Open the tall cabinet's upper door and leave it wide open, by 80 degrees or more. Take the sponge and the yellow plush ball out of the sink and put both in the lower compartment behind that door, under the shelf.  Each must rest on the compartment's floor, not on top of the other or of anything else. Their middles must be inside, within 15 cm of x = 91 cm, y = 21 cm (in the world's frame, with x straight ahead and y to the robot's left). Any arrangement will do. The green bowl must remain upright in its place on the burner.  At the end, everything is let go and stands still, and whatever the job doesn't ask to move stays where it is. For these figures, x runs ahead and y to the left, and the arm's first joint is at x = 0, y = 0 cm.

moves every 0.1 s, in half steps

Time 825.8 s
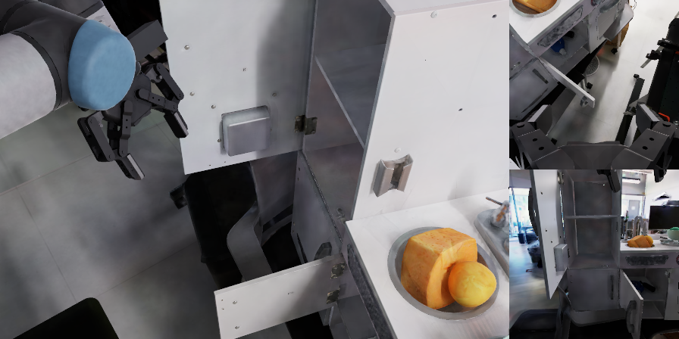C547 R472636369542586471443499418085

R514540288497566494500
R505530345497548494500
R501520404498530496500
R500510449499516499500
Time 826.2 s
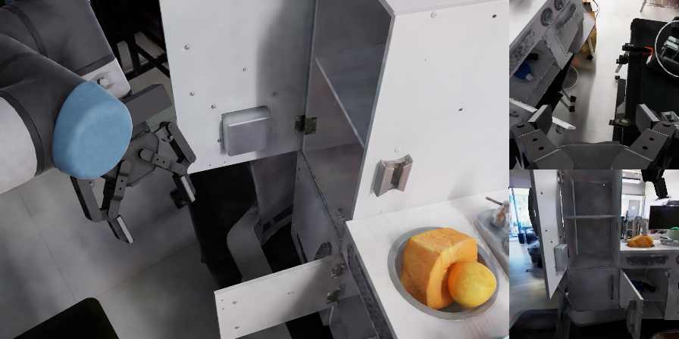C547 R473639348536585461426500432085

R500506476500508500500
R501502490
R501502496
hold
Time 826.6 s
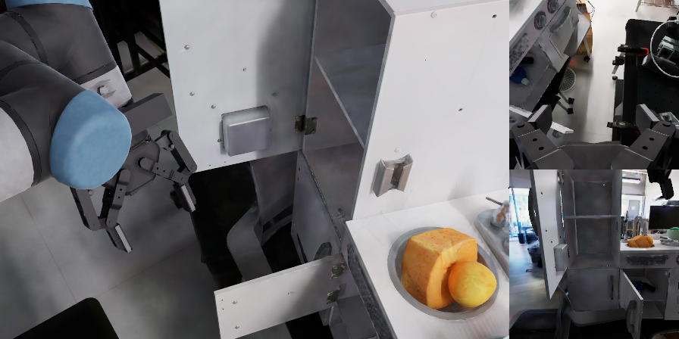C547 R474640346535585460425500434085

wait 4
R518502513501502501500
R570508539510506509500
R654522572522512517500
R755540596537518525500
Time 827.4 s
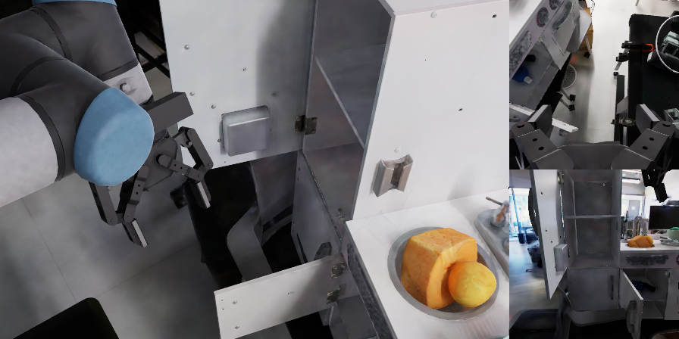C547 R481641350530588462423499436085

R731536582532516521500
R810554578543518521500
R740544550533512514500
R816562532545514513500
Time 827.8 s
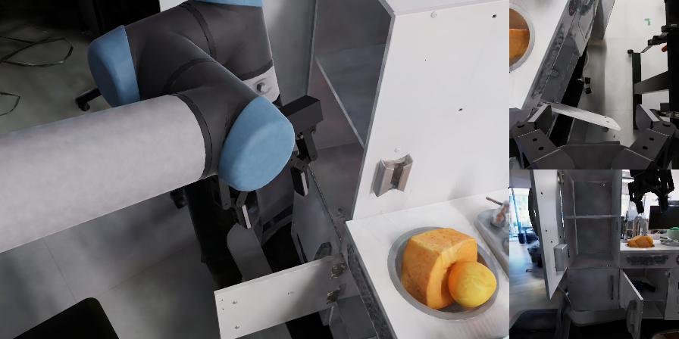C547 R509646359521594473419501442085

R747550516534510510500
R813568492543510506500
R743554485531508504500
R785568459537508501500
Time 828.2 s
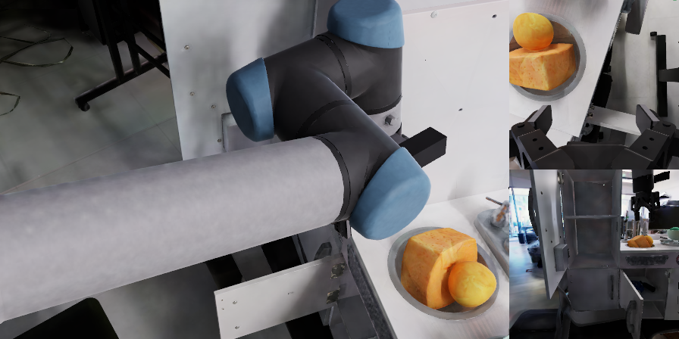C547 R546654361515598490416508447085

R715552462528506499500
R727558443530506497500
R688550444525504496500
R641538455518502498500
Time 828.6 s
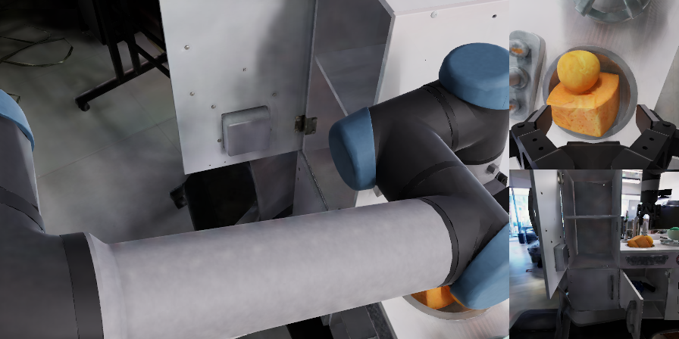C547 R572660355516599501414514451085

R590526469513502498500
R551516482507500498500
R526508492
R514506496
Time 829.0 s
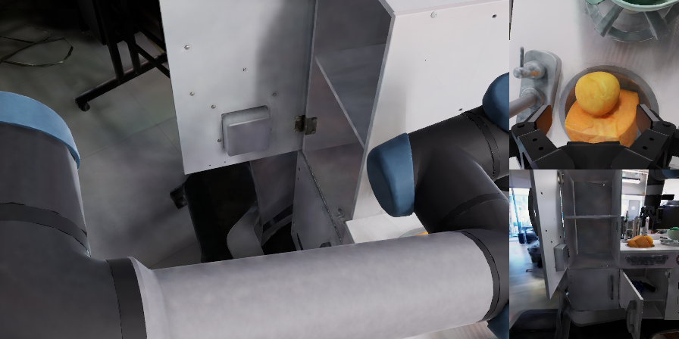C547 R580662352517598505414517452085

R508504500
R504502501
hold
hold
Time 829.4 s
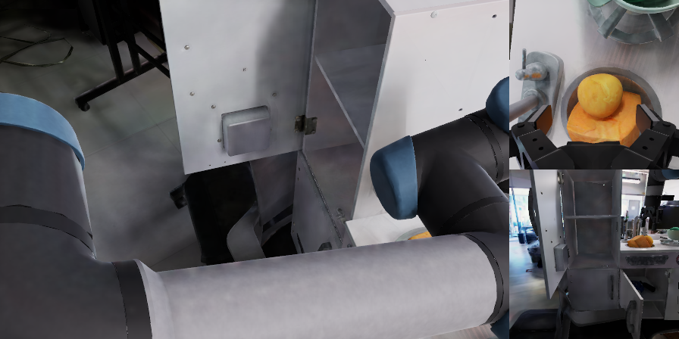C547 R581663352517598506414517451085

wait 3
R499512499501500501493
R497524497501500501493
R497536494503500503493
R497540494
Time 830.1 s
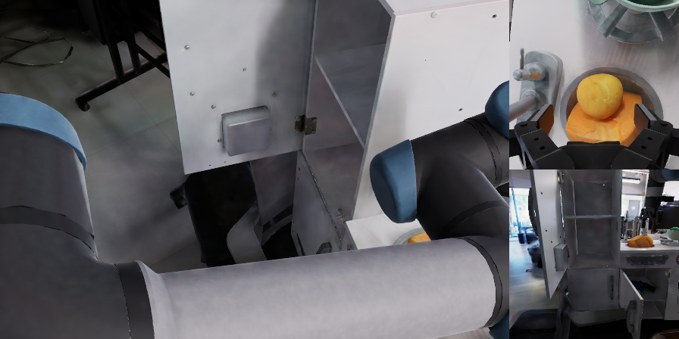C547 R581664352517598506414518451079

R497544494
R498548496503500503500
R500550497
R501552496
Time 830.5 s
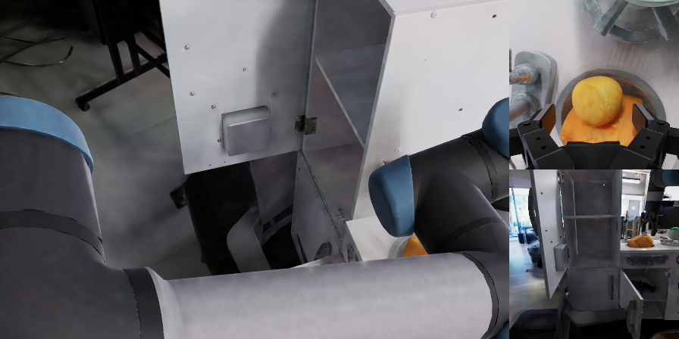C547 R581669352516598507414518452077

R503554497
R504554498
R503554500
R504554501
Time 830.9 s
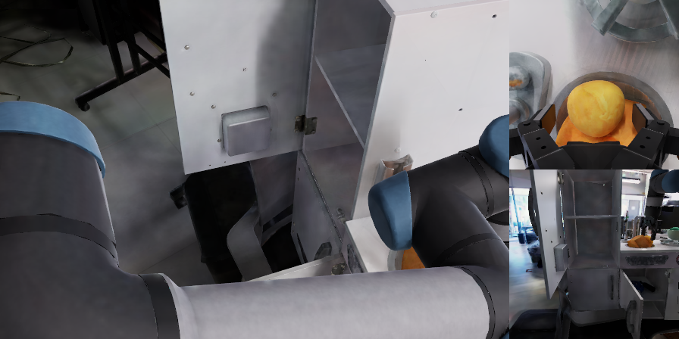C547 R582675352516598508414518452077

R503550500
R503544500
R503536500
R500530500
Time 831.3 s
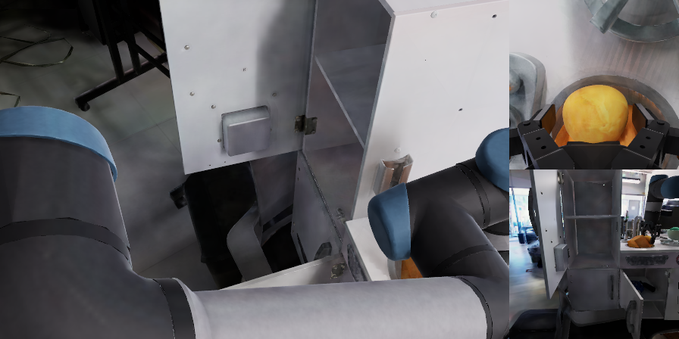C547 R582680352516598508414518452077

R500522500
R499518499
R499514499
R499510499
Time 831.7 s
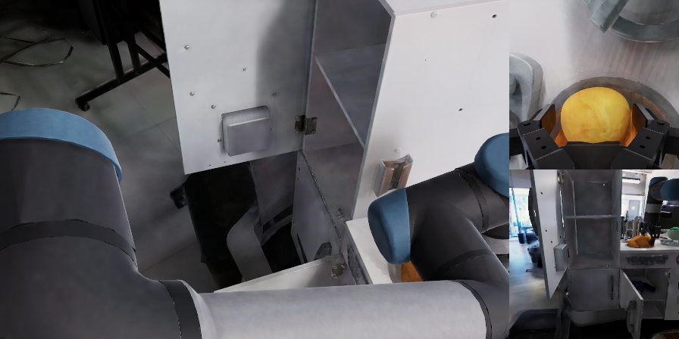C547 R583682352516598508414518452077

R497508500501500501460
R497508500501500501460
R499506499501500501460
R499504499
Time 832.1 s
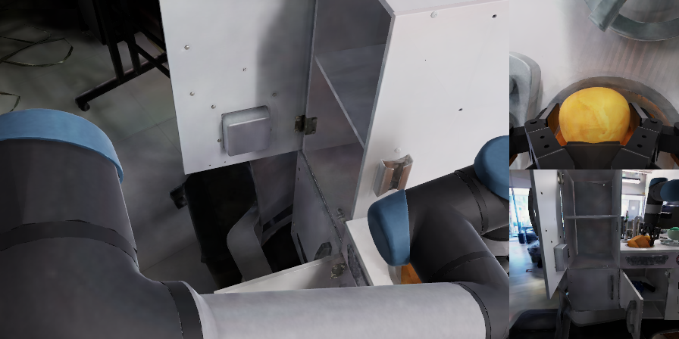C547 R582682352515598508414518452062

R499502499501500501460
R499500499500500500460
R499500499500500500460
R500500500500500500460
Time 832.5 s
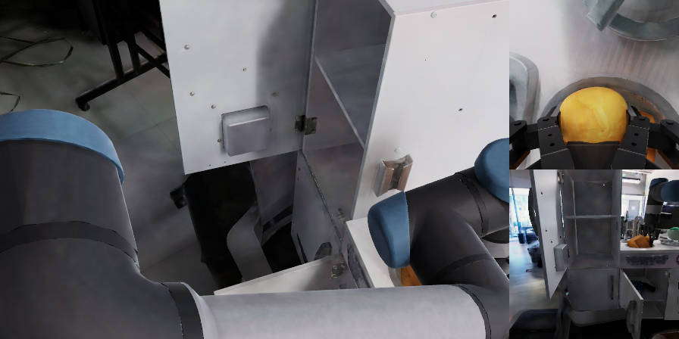C547 R582683352515598509414517452053

R501498499500500500460
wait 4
R501484501
R501472501
R501462501
R501456501
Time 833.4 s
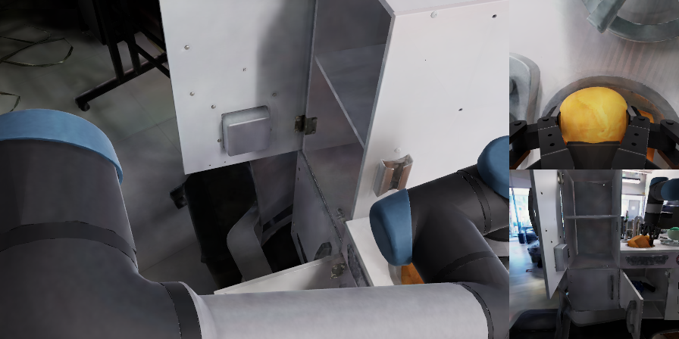C547 R582681352515599509414517452053

R499450501499500499490
R499446501497498497490
R499444501498496496490
R497444503497494494490
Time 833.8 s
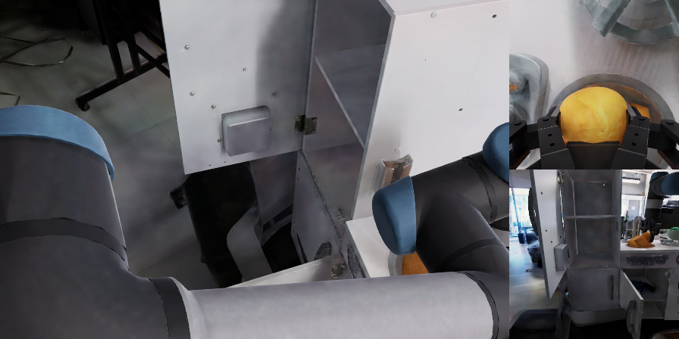C547 R582676351515599508414517451053

R494442503495490493490
R492442506492488490490
R489442506491484489490
R489444506491482486490
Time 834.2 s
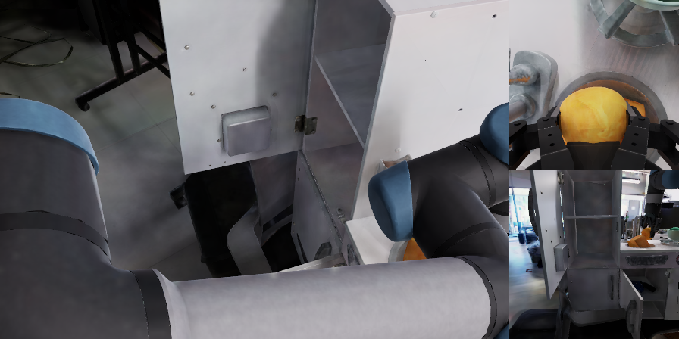C547 R582670351518598506417518447053

R483446506488480484490
R481448507486476482490
R478450507485474481490
R469458507485472481490
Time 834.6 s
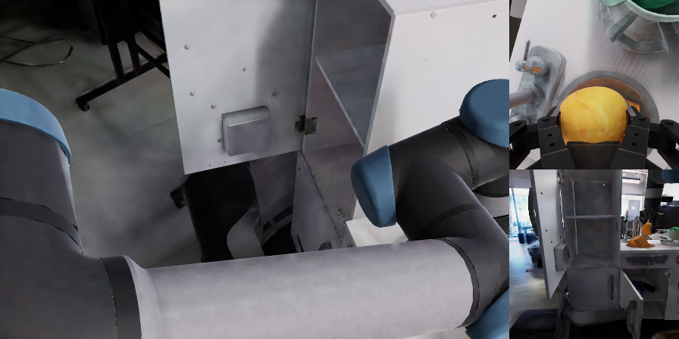C547 R580664352524597503424520439053

R464464507483472480490
R458472508483472480490
R454482507483472480490
R451488507484474482490
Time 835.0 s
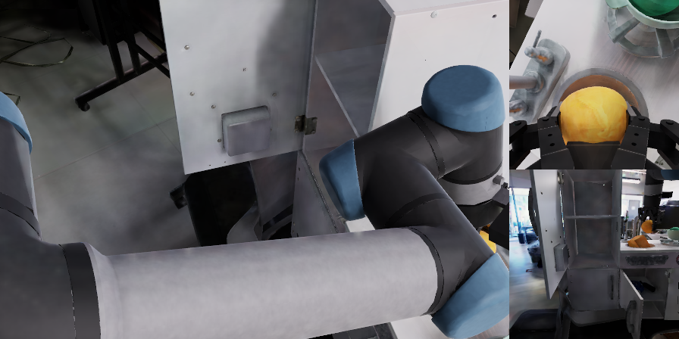C547 R577661352531595500432522430053

R449494505484474482490
R448498507485474484490
R448502507486476482490
R448502507486476482490
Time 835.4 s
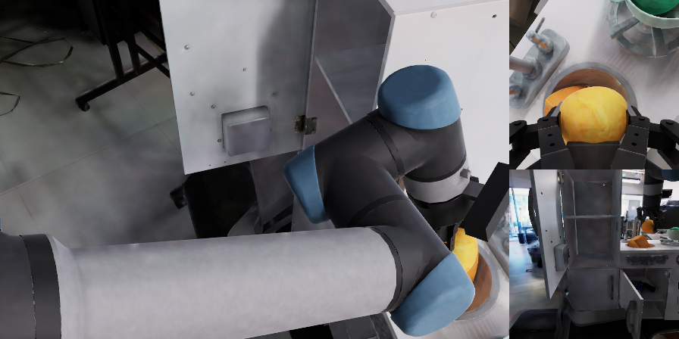C547 R570661352538592497442521421053

R448504507486476482490
R448504507486476482490
R448504507485476484490
R448504507485476484490
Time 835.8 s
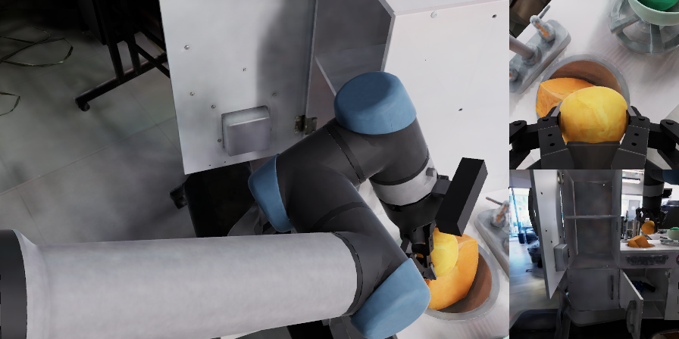C547 R565662353545589496452520415053

R448504507485476484490
R448504507486476482490
R448502507486476482490
R448502507486476482490
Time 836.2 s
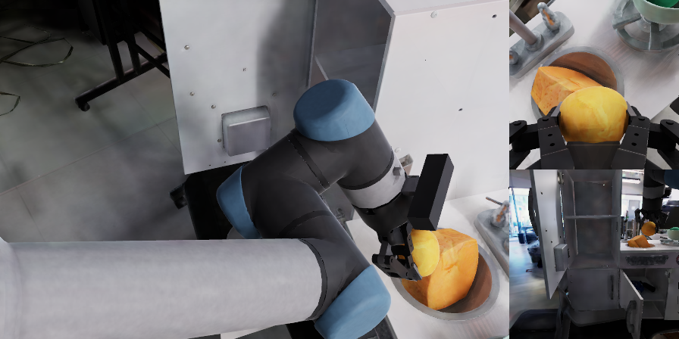C547 R559663353551586495462518409053

R448502507486476482490
R448504507485476484490
R446504505485476484490
R446502505485476484490
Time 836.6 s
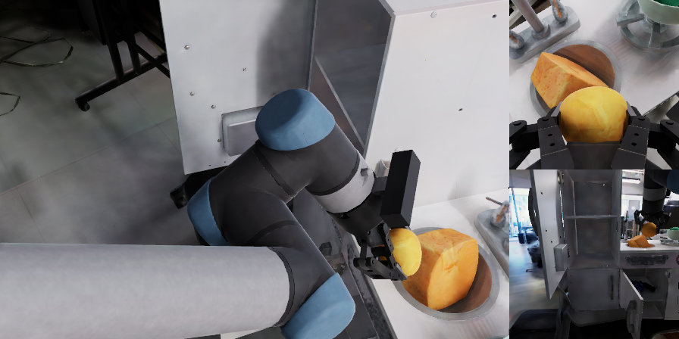C547 R554664354557582495471515405053

R449502505488476484490
R452500505488478484490
R461500505491482486490
R463496505489484488490
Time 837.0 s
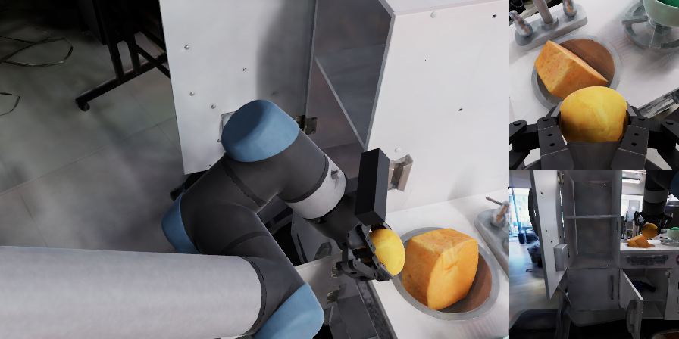C547 R548664354563578497482511402053

R466490505491484489490
R466488505491484489490
R469486504492486490490
R472484504492486490490
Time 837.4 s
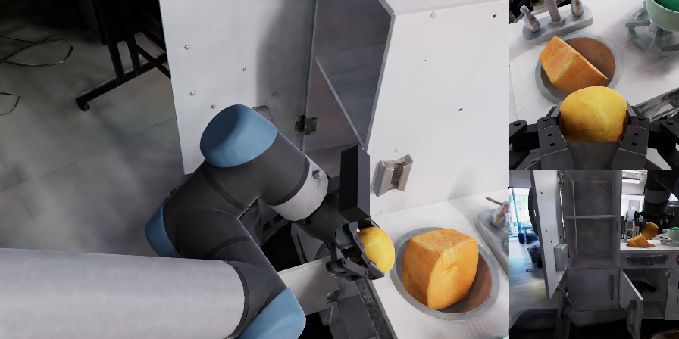C547 R545663354566575498488508401053

R478486504494490492490
R472482504492486490490
R468478506491484489490
R462474506488480486490
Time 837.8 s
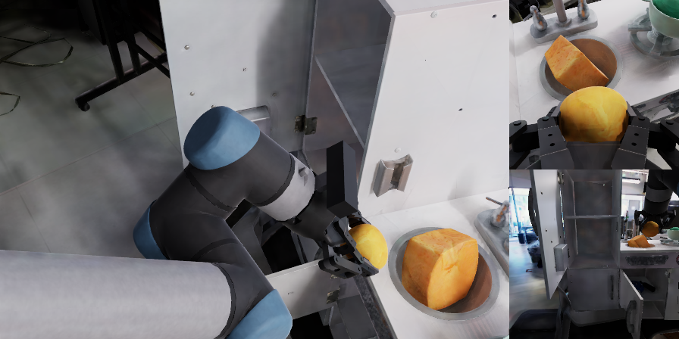C547 R542661355569572499494505400053

R459472506487478485490
R466478505489484488490
R476484503494488492490
R485490502497494494490
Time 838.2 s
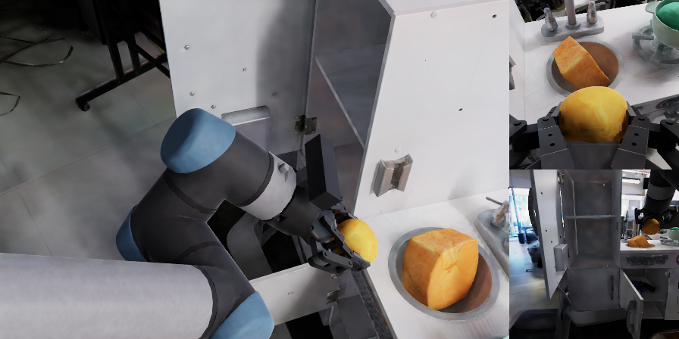C547 R538659355572569501501500400053

R490494502
R493496502
R493496502
R494496503
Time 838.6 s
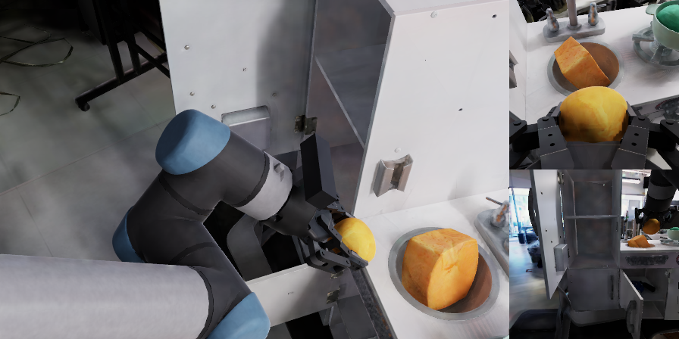C547 R538659355573568501502500400053

R496498502
hold
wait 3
R497518533500490503490
R483562617498464509490
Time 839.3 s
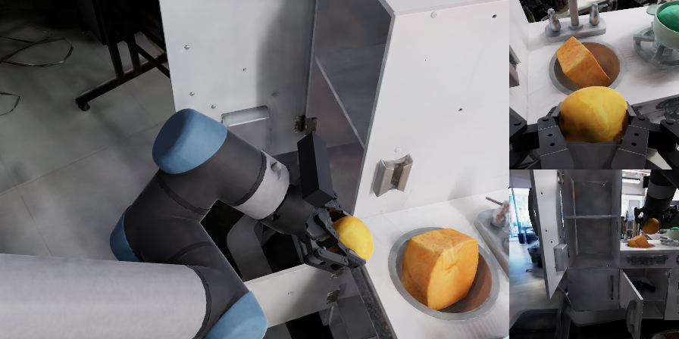C547 R537659356573568502503500400053

R452620723494430516490
R454612709495436514490
R418652769495414517490
R431618704496434513490
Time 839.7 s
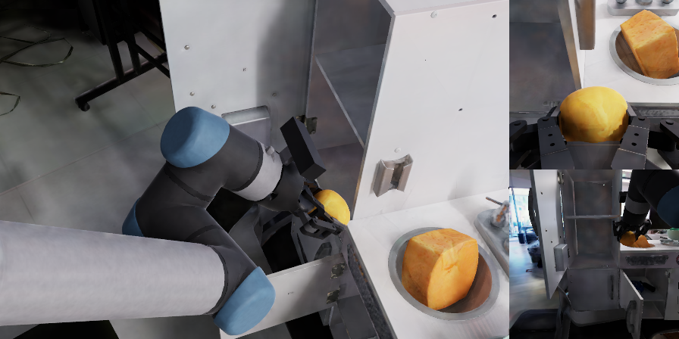C547 R531672381566573520530499405053

R406636726496426513490
R426602665498446509490
R427594647498450509490
R448566599497466506490
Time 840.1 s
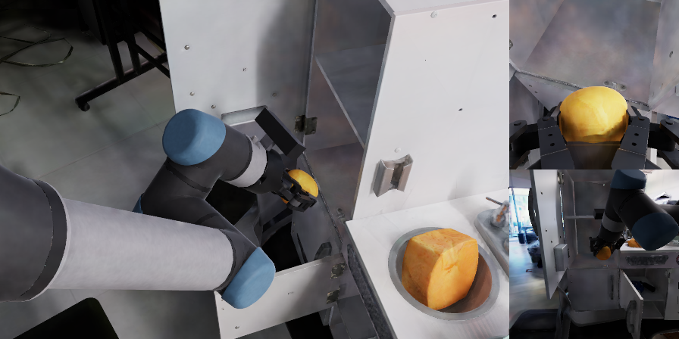C547 R522685403555576534553500415053

R465544563499478504490
R481526536499488501490
R491514519500494500490
R496508510
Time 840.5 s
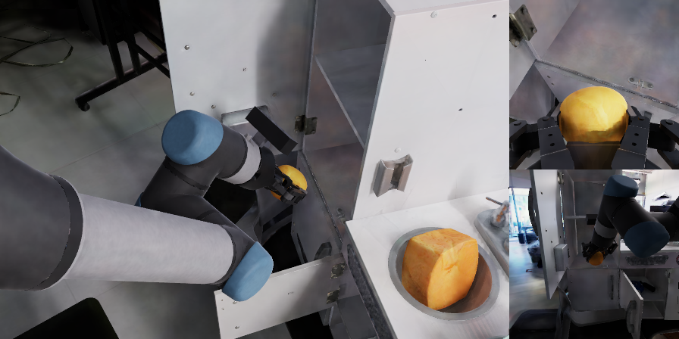C547 R518689409552577538559500419053

R500506506
R500504503
hold
hold
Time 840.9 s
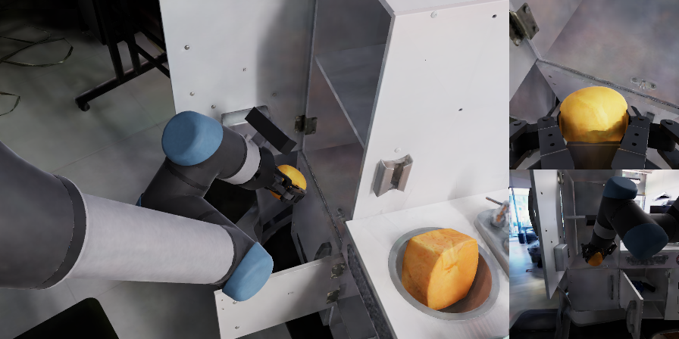C547 R518690410552576538559500419053

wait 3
R503500500
hold
R513500506501500499490
R523502513503498497490
R531504520504498496490
R538504524505498494490
R542504525505498494490
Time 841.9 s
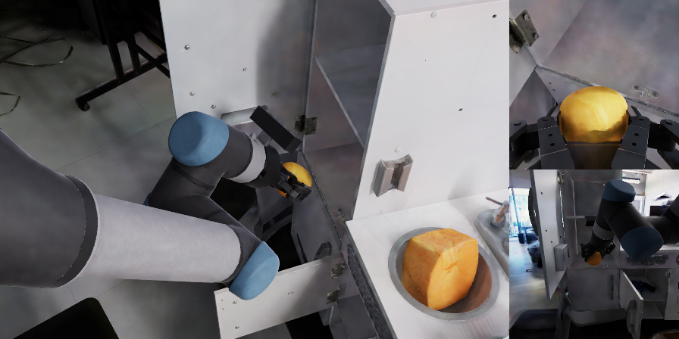C547 R521690412553575540560500420053

R544504526507498493490
R544504526507498493490
R544504526505498491490
R544506526505498491490
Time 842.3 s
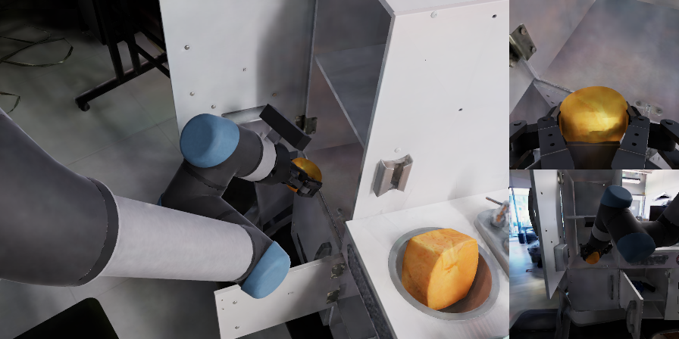C547 R526690415555572542561500420053

R544506526504498493490
R544506526505498494490
R544504526505498494490
R544504526507498493490
